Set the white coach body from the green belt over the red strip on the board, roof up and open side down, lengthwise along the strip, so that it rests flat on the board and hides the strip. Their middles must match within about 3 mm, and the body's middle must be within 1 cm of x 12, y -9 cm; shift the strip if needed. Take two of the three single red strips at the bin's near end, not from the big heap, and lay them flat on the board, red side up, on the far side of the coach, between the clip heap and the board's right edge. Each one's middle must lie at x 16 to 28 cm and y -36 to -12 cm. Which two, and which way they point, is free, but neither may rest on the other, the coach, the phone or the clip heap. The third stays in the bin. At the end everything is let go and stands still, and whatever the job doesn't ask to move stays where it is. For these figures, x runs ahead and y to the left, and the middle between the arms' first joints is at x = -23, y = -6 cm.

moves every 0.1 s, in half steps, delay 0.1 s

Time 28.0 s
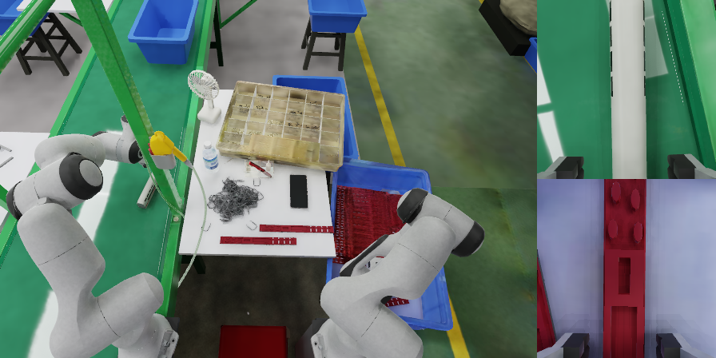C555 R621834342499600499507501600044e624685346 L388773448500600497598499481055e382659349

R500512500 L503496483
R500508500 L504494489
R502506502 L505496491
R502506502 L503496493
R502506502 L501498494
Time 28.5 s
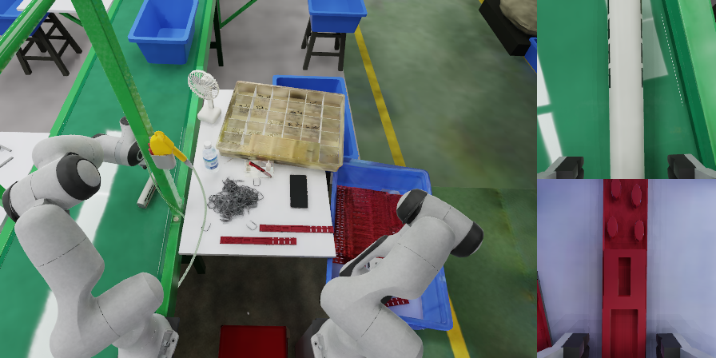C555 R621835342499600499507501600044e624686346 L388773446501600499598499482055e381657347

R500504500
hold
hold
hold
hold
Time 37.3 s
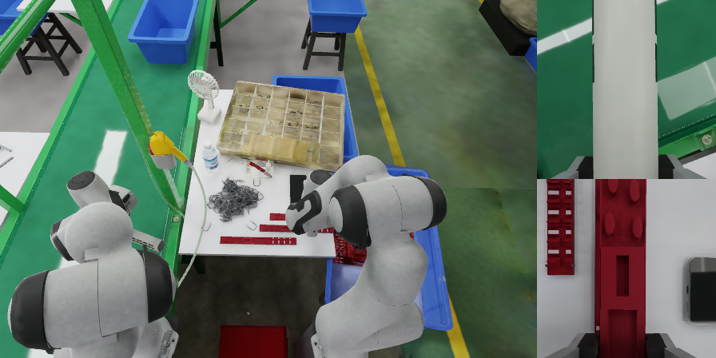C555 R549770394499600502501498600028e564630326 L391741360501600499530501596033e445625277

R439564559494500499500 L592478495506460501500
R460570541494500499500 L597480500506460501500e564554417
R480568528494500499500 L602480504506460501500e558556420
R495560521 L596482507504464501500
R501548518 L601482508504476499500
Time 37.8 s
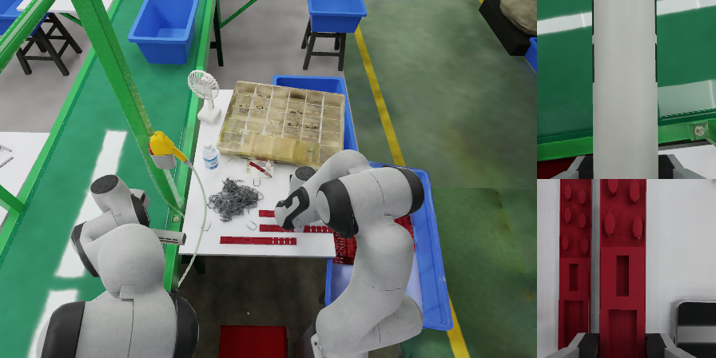C555 R541778399499600500501500600028e560636334 L407740357499600499505501600033e454632265

R501540518 L605482509506486497500
R499534516 L613484510506492497500
R497528517 L593486511506496497500
R496526515 L597486511503496495500e512532451
R498524514 L605486511503496495500e511532456
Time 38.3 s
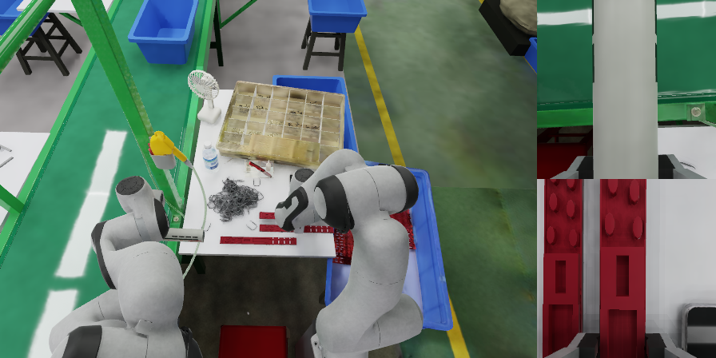C555 R541782399499600499501501600028e559638338 L421740357497600500500500600033e456637255

R498526514 L617484511503498495500
R498524514 L602484514503500495500
R498522514 L607482513503500493500
R498520514 L613484510503498493500
R498520514 L627486510503498491500e504520473
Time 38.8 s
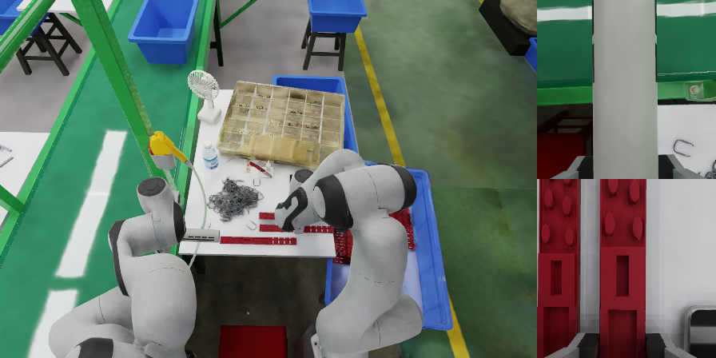C555 R541783399499600499501501600028e559640339 L434740357496600500500500600033e457641250

R498518512 L609486509503498491500e506520477
R499514508500500500514 L613486508501500494500
R499508504500500500509 L614486506501500494500
R500502502500500500506 L629488506501500494500
L612488504501500492500
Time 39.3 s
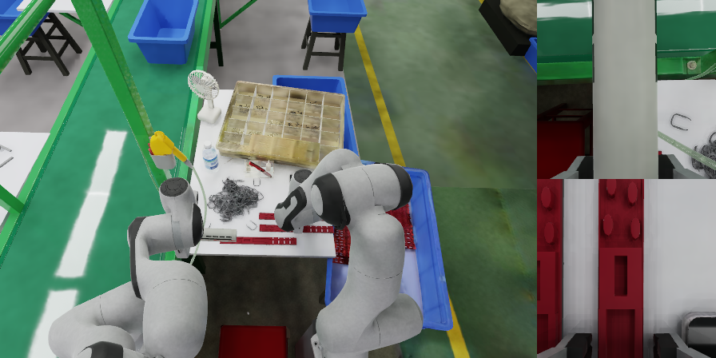C555 R541786401499600499501501600033e559642341 L448740358496600501499499600033e458643247

R500496498 L616494502501500492500
R500496498 L620502501498498490500
R500496498 L630508501498498490500
R502496498 L614506502498500490500e512502512
R504466497 L612514504498500490500e518498521
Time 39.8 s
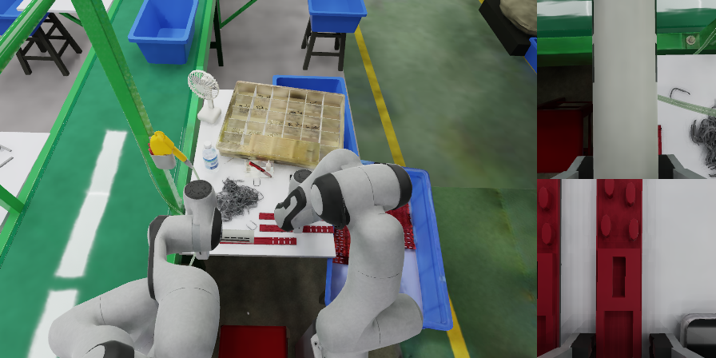C555 R541786401499600499501501600035e559641341 L463741357495600502500498600033e459644247

R506436497 L613524508498498490500
R508406497 L621532509498498490500
R509414491 L605524509500498490500
R525408482 L605532509500498488500
R540412473 L605542509500498488500
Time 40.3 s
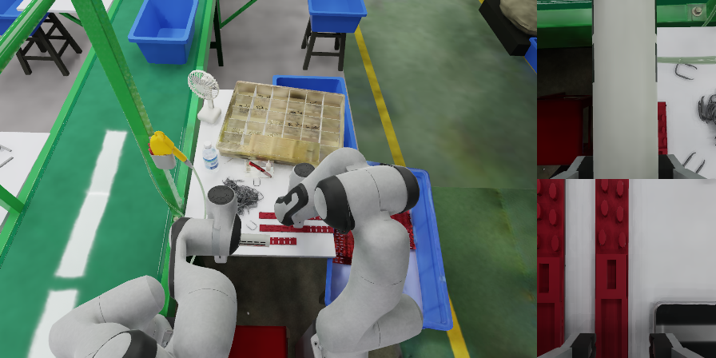C555 R541775404499600502502498600035e561636335 L475748357494600501500499600033e464646250

R554408471 L613554508500498488500
R546426470 L598540506500500488500
R554432471 L598544506500500488500
R562438468494496503500 L598550506500498486500
R570442468494496503500 L600560506500498486500
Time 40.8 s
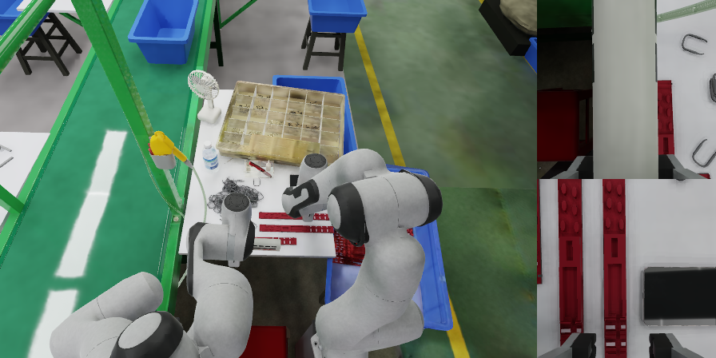C555 R551763404500600502503498600035e565629325 L484759358494600501500499600033e470648256

R560452470494496503500 L592548505500498488500
R552454471 L586540506500498488500
R544460471496496503500 L582532507502500489500
R538464472496496503500 L578530508504500489500
R536468472496498503500 L574528506504500489500
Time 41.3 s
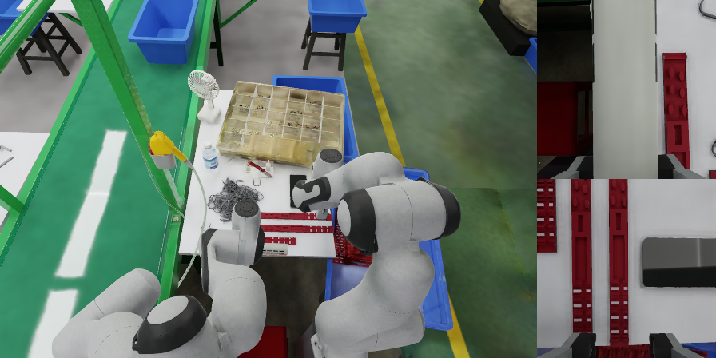C555 R561757403501600502502498600035e568626319 L491768357496600499499501600033e475651261

R532472473494498503500 L570524507505500491500
R526476475494498503500 L566518508505500491500
R522478476495496505500 L564514508505500491500
R520480476497496505500 L564512508505500491500
R520480476497496505500 L564512506504500489500
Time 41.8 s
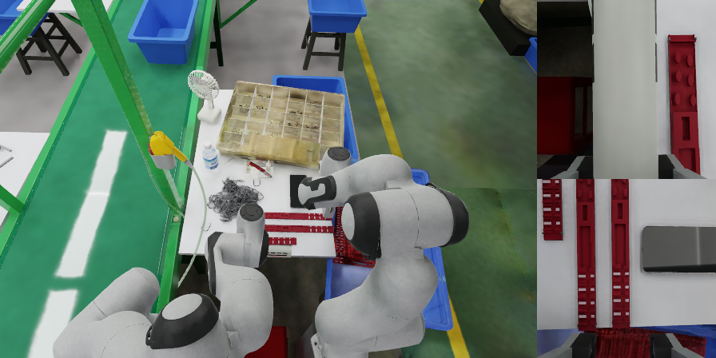C555 R566754402501600502502498600035e569624316 L493773357495600499499501600033e478654263

R520480476496498503500 L566512506504500489500
R514482475494498503500 L562506506504500489500
R510486476494496503500 L558502507505502491500
R506488477494496503500 L556498505502502489500
R505490479496496503500 L556496505502500489500
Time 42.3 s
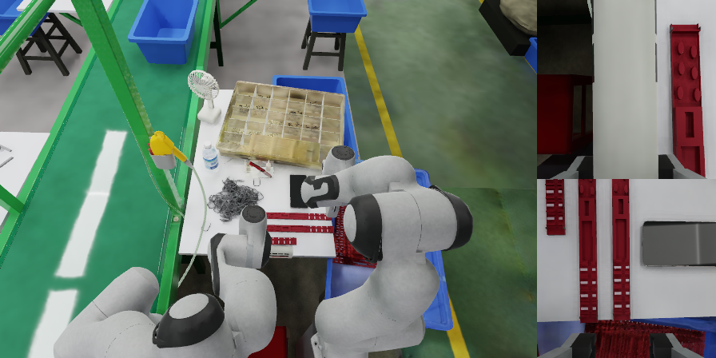C555 R568752402501600501502499600035e570624314 L495775358495600500499500600033e480656263

R505492479497496505500 L555496503502500489500
R505492479497496505500 L555494503502500489500
R503492481 L547496503503502491500
R502492488 L531498501
R497494492 L512500502
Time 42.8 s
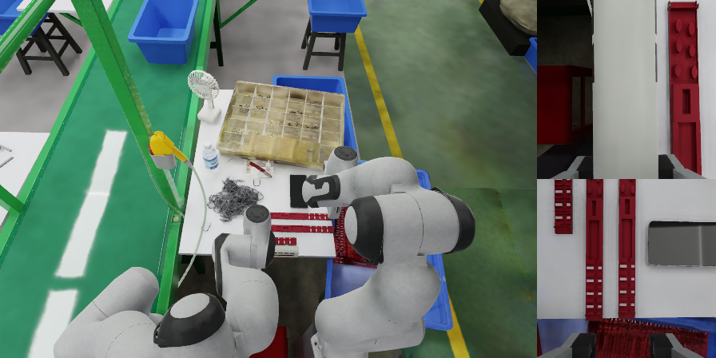C555 R569752400499600500501500600035e570623313 L501774358500600500500500600033e480657263

R495498497
R496502501
R498504502
R501504504
R501504504
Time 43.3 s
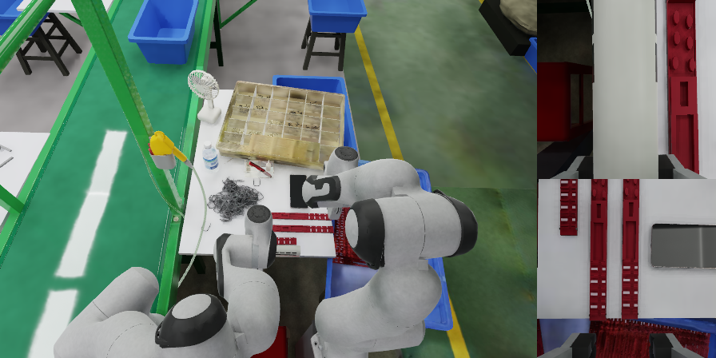C555 R568751399499600500501500600035e570623311 L502775359500600501499499600033e481658263

R501504504
R499504504
R499504504
R499504504
R499504504
R501504504 L502508510510496500500
R501504504 L504516524520492501500
R501502504 L503522532527490502500
R501502504 L501526534527492504500
R499500504 L503522534523494504500
R501500504 L505520530521496503500
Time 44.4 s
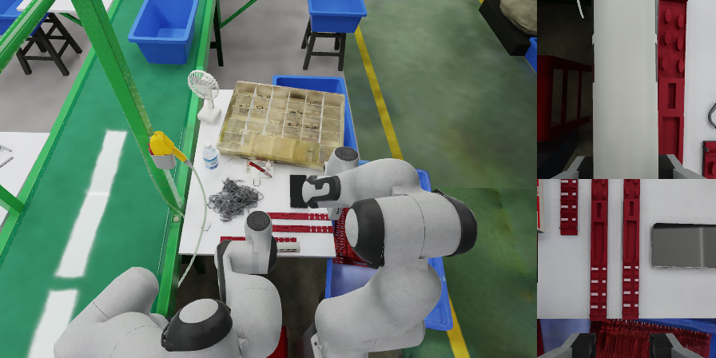C555 R568751399499600500501500600035e570623312 L502777362500599514494486599033e482662261

R501500504 L506518527519496503500
L506518523518496501500
L507516519514496502500
L507516519511498502500
L507514519
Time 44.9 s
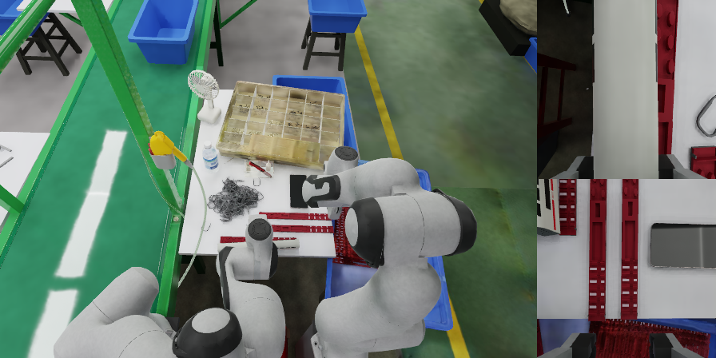C555 R568751399499600500501500600035e570623312 L502780365498597524492476597033e485667259

L507510519
L507506515
L506504513
L508502509
L507502507
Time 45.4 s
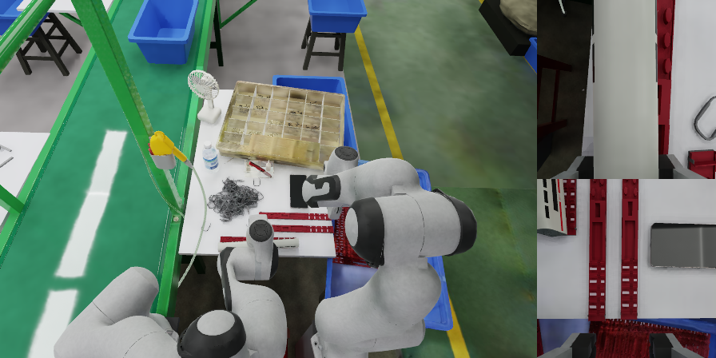C555 R568751399499600500501500600035e570623312 L501782367497597525491475596033e486670259

L507502507
L507502507
L505502505
hold
hold
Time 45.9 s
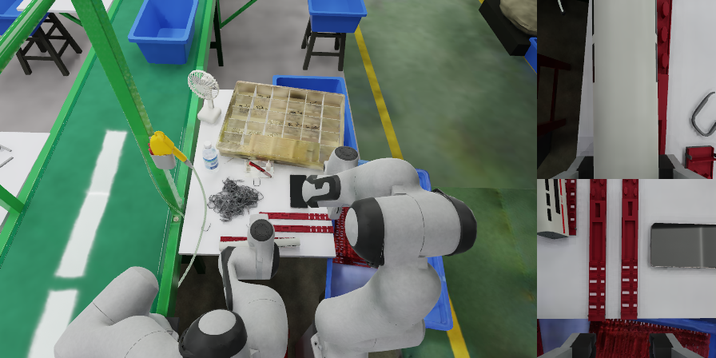C555 R568751399499600500501500600035e570623312 L503782368497597526492474596033e486671260

hold
hold
L498502502498500498509
L499504506
L495506509
L493504509
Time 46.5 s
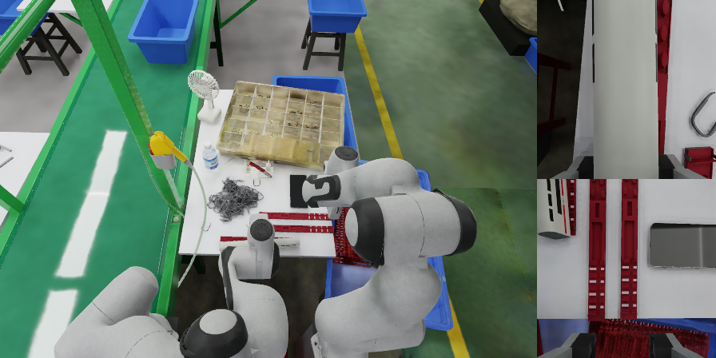C555 R568751399499600500501500600035e570623312 L502782368498597525490474596033e487671260

L493504507
L495502507500506500500
L495500505500506500500
L495500505500506500500
L497500507500508500500
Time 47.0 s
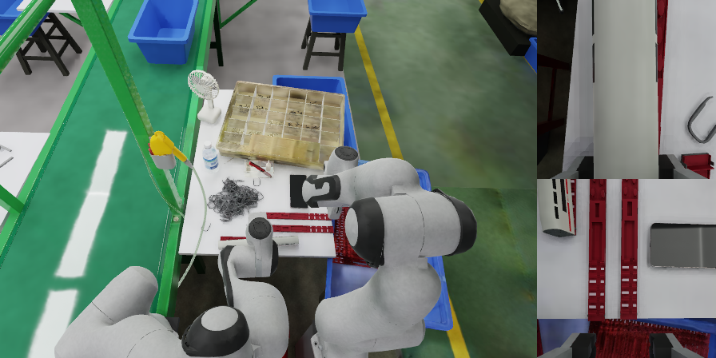C555 R568751399499600500501500600035e570623312 L501783370498597525491474596033e487671262

L497500509498508500500
L498500511498510500500
L500500512498510500500
L500500512498510500500
L502500512498512500500
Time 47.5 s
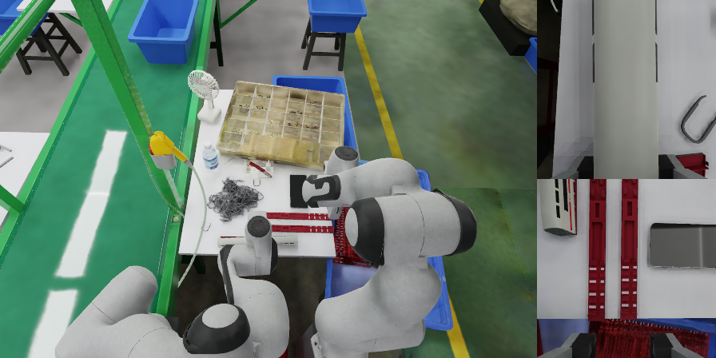C555 R568751399499600500501500600035e570623312 L501783372499597526495474597033e488672263

L501500508498510500500
L501500506498506500500
L500502502498504500514
hold
hold
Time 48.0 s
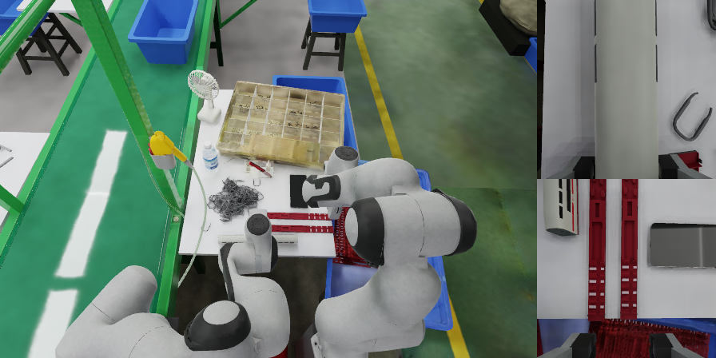C555 R568751399499600500501500600035e570623312 L501783373499597526497474597047e488672264

L500502498498504500495
L500502498498504500495
L500500498498502500495
hold
hold
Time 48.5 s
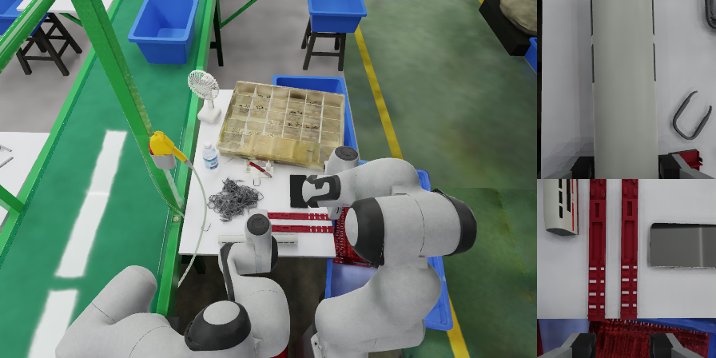C555 R568751399499600500501500600035e570623312 L501783373499597526499474597036e488672264

hold
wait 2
L501498504
L501498506
L501498508498500498500
L500498510
